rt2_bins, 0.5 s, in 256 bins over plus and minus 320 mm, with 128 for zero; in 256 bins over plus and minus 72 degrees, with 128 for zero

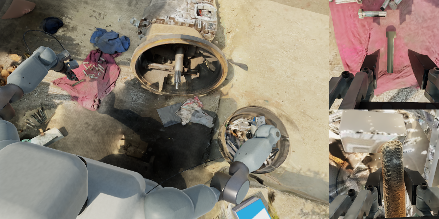R 431 -627 63, 14 -7 -99, 33 -94 11, 27. L 491 467 97, 7 -11 -99, -64 -77 4, 38. Camera 138 -189 1389, 23 6 -97, 27 -96 0

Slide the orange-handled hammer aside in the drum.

0 125 133 136 128 128 136 255 128 128 128 128 128 128 160
